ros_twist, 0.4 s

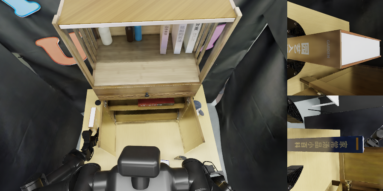R 84 -225 127, 13 96 -24, 99 -13 0, 86. L 367 366 163, 81 -2 -59, -3 -100 -1, 37. Camera 24 -26 1427, 44 0 -90, -3 -100 -2

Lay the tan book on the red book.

right_twist: {linear: {x: 0.000, y: 0.000, z: 0.000}, angular: {x: 0.00, y: 0.00, z: 0.00}}
right_gripper: {position: 0.085}
left_twist: {linear: {x: -0.005, y: 0.000, z: -0.004}, angular: {x: 0.00, y: 0.00, z: 0.00}}
left_gripper: {position: 0.000}
